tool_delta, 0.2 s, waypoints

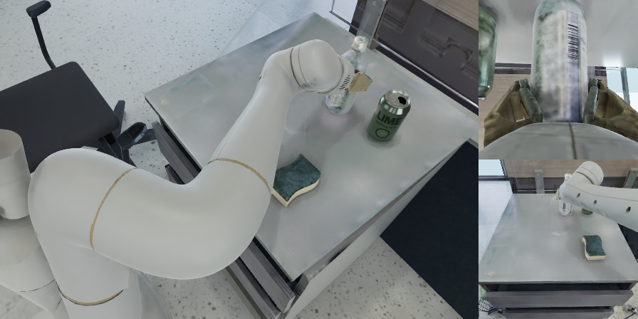R 257 562 616, 59 57 57, -70 -1 72, 71. Camera 669, 0 83 56, 100 0 0

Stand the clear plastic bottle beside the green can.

R503498503500500500461
